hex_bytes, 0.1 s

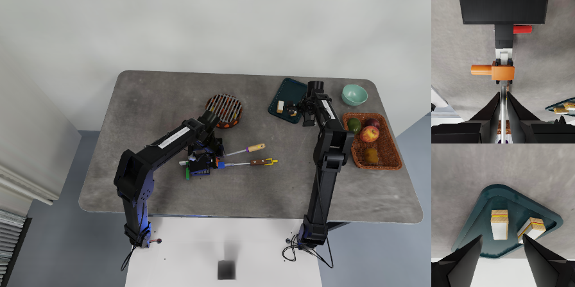R 401 919 713, -3 86 50, -100 0 -6, 53. L 46 859 431, 49 87 2, -4 0 100, 6. Camera 979, 2 87 49, 100 -2 0

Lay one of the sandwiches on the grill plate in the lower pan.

8008008008008008006918148017607EE718808FFF
